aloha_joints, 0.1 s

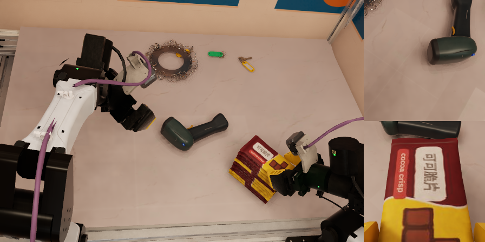R joints 26 20 20 -37 -10 -8, 174 -189 127, 62 50 -61, 63 -78 1, 66. L joints -12 78 62 -40 30 35, 315 155 188, 36 -59 -72, -83 -55 3, 93. Camera -239 205 887, 58 -18 -80, -10 -98 14
[-0.205, 1.367, 1.078, -0.696, 0.523, 0.611, 1.00, 0.462, 0.352, 0.343, -0.642, -0.168, -0.145, 0.71]

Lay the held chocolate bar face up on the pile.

[-0.205, 1.367, 1.078, -0.696, 0.523, 0.611, 1.00, 0.465, 0.351, 0.345, -0.650, -0.175, -0.140, 0.27]
